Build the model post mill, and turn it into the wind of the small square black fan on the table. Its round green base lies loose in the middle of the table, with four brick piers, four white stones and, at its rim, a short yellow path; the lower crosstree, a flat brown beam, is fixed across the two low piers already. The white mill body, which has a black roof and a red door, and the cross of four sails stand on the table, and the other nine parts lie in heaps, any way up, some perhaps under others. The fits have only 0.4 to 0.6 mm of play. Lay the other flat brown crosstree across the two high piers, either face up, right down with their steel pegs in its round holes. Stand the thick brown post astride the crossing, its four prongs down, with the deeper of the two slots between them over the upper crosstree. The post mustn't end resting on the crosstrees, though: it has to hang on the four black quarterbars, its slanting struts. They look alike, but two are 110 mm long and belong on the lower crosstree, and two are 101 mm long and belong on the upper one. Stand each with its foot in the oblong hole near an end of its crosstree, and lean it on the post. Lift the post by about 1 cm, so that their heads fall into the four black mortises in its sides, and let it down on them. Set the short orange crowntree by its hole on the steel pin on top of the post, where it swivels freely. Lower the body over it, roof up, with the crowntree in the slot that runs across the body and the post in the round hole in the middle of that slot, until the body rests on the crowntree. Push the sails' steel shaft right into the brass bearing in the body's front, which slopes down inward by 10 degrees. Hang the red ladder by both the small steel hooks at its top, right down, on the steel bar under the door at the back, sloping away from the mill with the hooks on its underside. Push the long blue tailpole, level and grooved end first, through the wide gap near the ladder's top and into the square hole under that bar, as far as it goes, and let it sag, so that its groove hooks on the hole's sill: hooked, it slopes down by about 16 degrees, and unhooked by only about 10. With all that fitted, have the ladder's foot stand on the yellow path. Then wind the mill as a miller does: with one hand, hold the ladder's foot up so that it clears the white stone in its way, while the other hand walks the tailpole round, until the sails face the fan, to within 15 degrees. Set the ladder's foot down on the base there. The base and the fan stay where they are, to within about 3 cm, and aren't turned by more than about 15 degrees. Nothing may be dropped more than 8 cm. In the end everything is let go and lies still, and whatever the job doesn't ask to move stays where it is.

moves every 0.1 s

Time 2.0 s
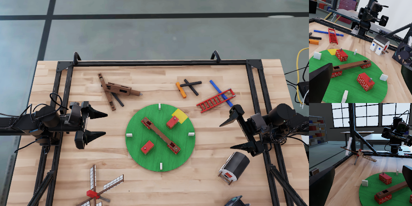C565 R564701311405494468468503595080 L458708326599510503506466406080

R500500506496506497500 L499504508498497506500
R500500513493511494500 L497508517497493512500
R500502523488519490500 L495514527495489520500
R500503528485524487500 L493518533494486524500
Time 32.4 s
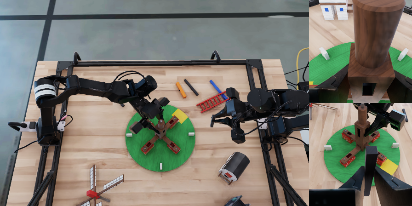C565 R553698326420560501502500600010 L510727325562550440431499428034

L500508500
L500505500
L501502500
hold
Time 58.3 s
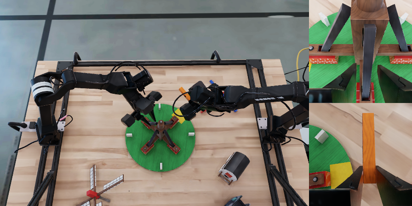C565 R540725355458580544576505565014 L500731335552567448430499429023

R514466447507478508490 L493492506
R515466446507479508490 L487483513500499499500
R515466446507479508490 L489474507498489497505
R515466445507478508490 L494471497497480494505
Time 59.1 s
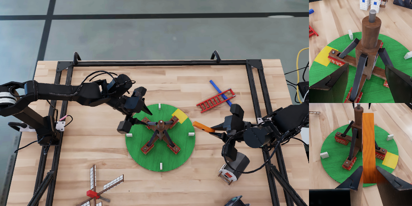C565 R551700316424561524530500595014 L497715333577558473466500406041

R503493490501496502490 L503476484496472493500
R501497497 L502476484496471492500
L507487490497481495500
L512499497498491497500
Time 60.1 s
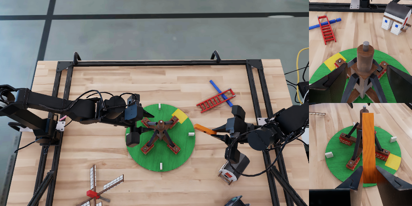C565 R552698313422559521527500596014 L502709327587550501502499400045

L520509501
L521509501
L518508501
L512506500
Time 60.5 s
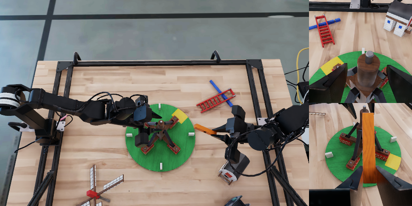C565 R552698313422559521527500596014 L509712327587550502502499400045

L508504499
L503502499500500500460
L501500500500500500460
L500500500500500500468
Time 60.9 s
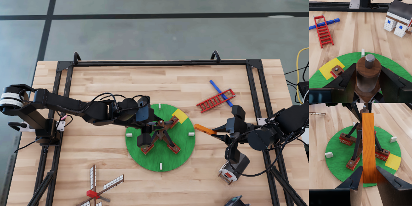C565 R552698313422559521527500596014 L511713327587550501502499400024

L500499500500500500478
L500500499500500500478
L500500500500500500478
L500498500
L500496500
L500494500
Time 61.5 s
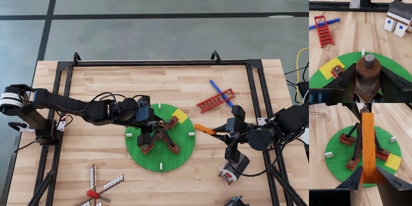C565 R552698313422559521527500596014 L511713327586550502503499400024

L500493499
L501493500
L501493500
L500494500
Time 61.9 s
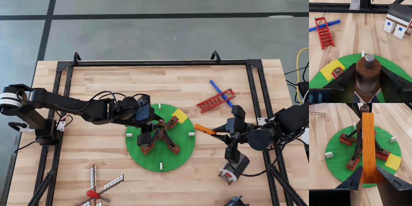C565 R552698313422559521527500596014 L511711327586550502503499400024

L500495500
L500497499
L500498500
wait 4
L500502500
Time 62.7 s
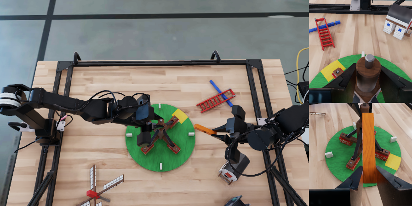C565 R552698313422559521527500596014 L511710327587550502503499400024

L501504500
L500505500
L500505500
L500505500
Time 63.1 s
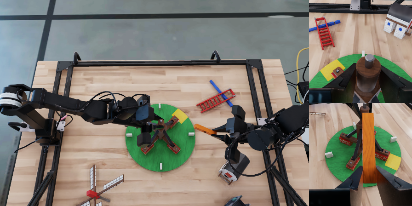C565 R552698313422559521527500596014 L511711327587550502503499400024

L500503500
L500503500
L500502500
L500502500
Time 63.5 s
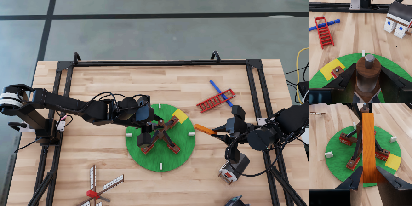C565 R552698313422559521527500596014 L511712327587550502503499400024

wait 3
R493499501493500502490 L500501500500500500523
R487499502486500504490 L500501500500500500523
R478498503476500508490 L500501500500500500520
R473497503470500510490
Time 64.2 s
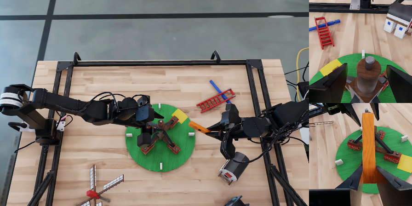C565 R547698314419558512527518595014 L511712327587550502503499400045

R471497506467500511490
R471497505467500511490
R471498505467500511490 L487494500
R471497504467500511490 L474486500
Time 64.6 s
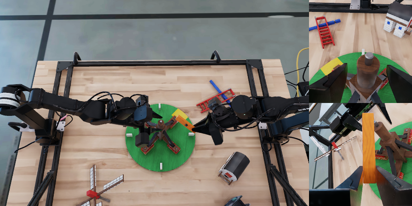C565 R534697317410542486521567571014 L508710327587550502503499400045

R471497505467500511490 L456483506499505498511
R471496505467500511490 L444484512498509496511
R471496506467500511490 L439486516498512494521
R471496506468500511490 L439486516499512492515
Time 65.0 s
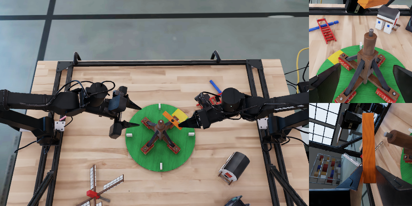C565 R522695320405519474510594532014 L486703332589544490491496401064

R471498506468500510490 L439487516500512489510
R472500505468500510490 L441488516501511488500
R484510504481500506490 L458491510502508490500
R495518501494500502490 L475494505501505494500
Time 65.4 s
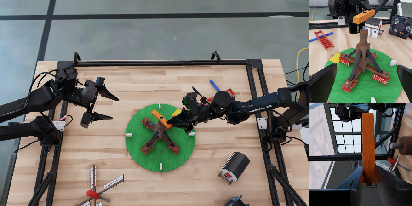C565 R513697322404499472499600498014 L467698337593530478478498402070

R500515500 L490497502500502497500
R500506500 L497499501
hold
hold
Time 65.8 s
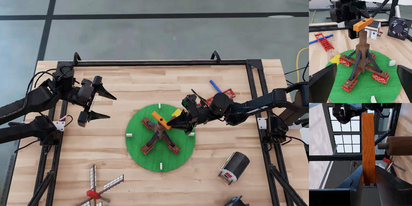C565 R513700321404500472500600499014 L465698338593528477477498403070

hold
R500499501
R499499501499501500490
R499501501
R500503500
R500504500
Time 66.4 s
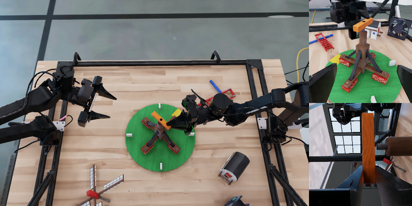C565 R513701322404499473500600498014 L465698338593528477477498403070

R500504500
R500503500
R501502501
R500502501
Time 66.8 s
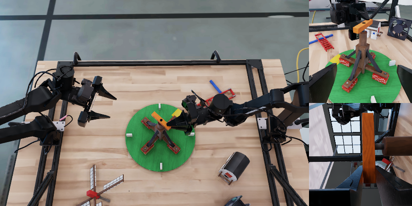C565 R513701322404499473500600498014 L465698338593528477477498403070

R500502500
R500502500
R500503500
R500505501
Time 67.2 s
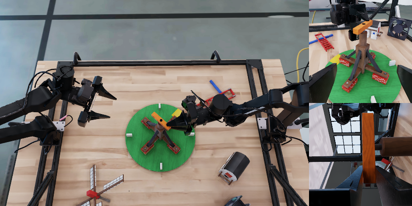C565 R513702322404499473500600498014 L465698338593528477477498403070

R500507500
R501507500
R500505501
R500503500
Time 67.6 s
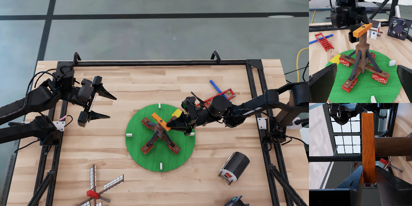C565 R513704322404499473499600498014 L465698338593528477477498403070

hold
hold
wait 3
R500501500500500500515
R500500500500500500515
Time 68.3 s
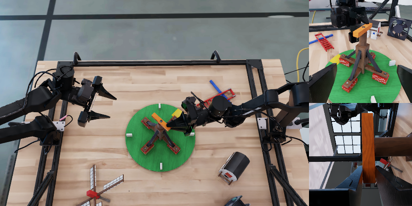C565 R513704322404499473499600498014 L465698338593528477477498403070

R500501500500500500513
hold
hold
hold
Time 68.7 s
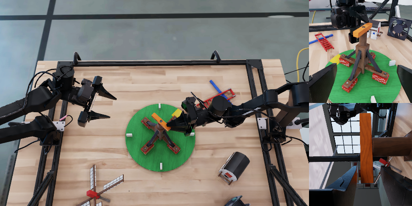C565 R513705322404499473500600498027 L465698338593528477477498403070

hold
R514499504
R528499507
R531497499493498492500
R527494487486496484500
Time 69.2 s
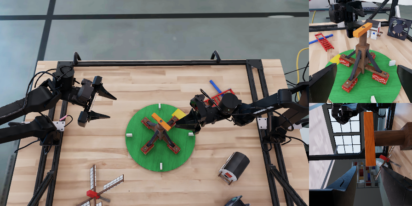C565 R522703322404503471505600493027 L465698338593528477477498403070

R524493479483496479509
R523497477483497477509
R525497473483498475519
R528500472483499473515
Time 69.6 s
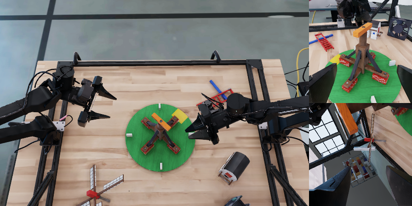C565 R532702312411527464538588471044 L465698338593528477477498403070

R532503470484500471524
R535506470486501470517
R539510470488503469521
R541513472490505468513
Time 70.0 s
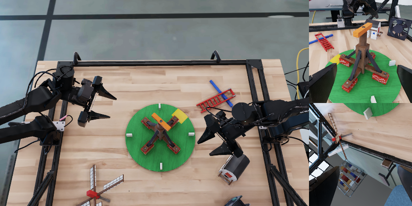C565 R545705301425552459566562458069 L465698338593528477477498403070

R544517475493506468510
R546519478495507468500
R547524484499509468500
R547526489502510468500
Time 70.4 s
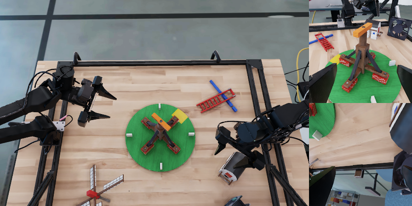C565 R566714292454581463581522446078 L465698338593528477477498403070

R547531497507512469500
R545533503510512470500
R532525506509509479500
R519517508507507487500
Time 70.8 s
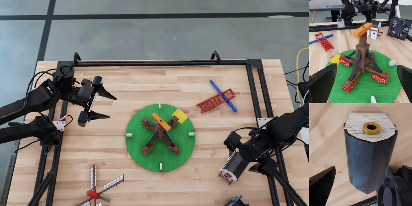C565 R581724293480595477577501436078 L465698338593528477477498403070

R507507504503503495500
R502503501
hold
hold
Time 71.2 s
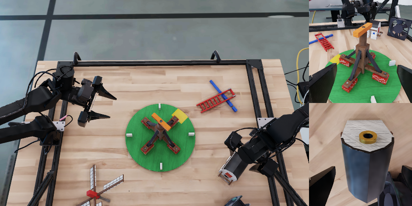C565 R582726294483597480575500434078 L465698338593528477477498403070

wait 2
R497511498
R495523495
R495525495
R496520496
